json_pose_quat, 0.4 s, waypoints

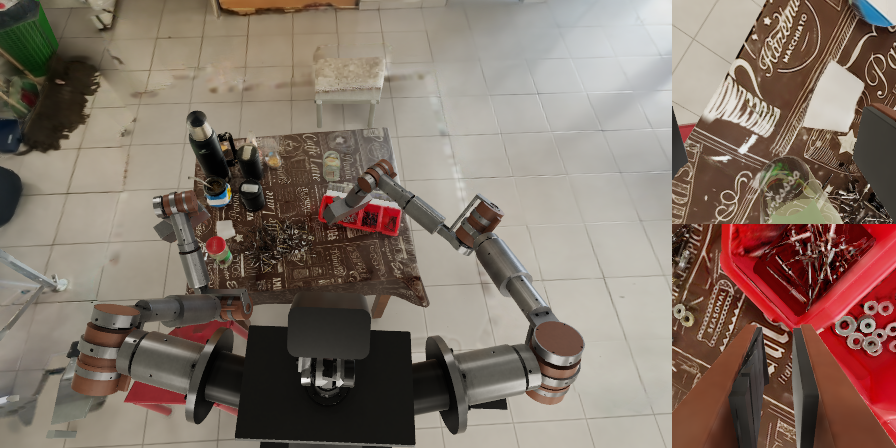R 543 -10 80, 12 26 -96, 57 -81 -15, 11. L 457 457 130, 27 3 -96, 61 -78 14, 72. Camera -128 -4 1332, 46 0 -89, 3 -100 2
{"right": {"position": [0.543, -0.010, 0.080], "rotation": [0.109, -0.946, -0.289, -0.096], "gripper": 0.011}, "left": {"position": [0.457, 0.457, 0.130], "rotation": [0.031, 0.933, 0.332, 0.131], "gripper": 0.072}}

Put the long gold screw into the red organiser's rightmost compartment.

{"right": {"position": [0.529, 0.053, 0.064], "rotation": [0.158, -0.847, -0.483, -0.155], "gripper": 0.010}, "left": {"rotation": [0.031, 0.934, 0.332, 0.131]}}
